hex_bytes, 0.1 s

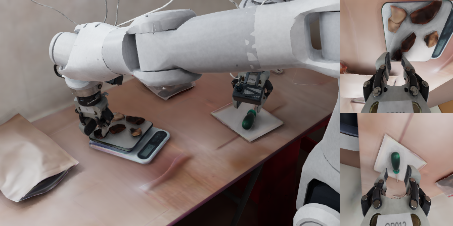R 206 674 1021, -2 100 -5, -92 0 39, 47. L -174 689 937, 9 98 19, 91 0 -43, 28. Camera 732, 0 56 83, 100 0 0

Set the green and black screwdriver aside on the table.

800800800800800800A1C818804796800800800CFE
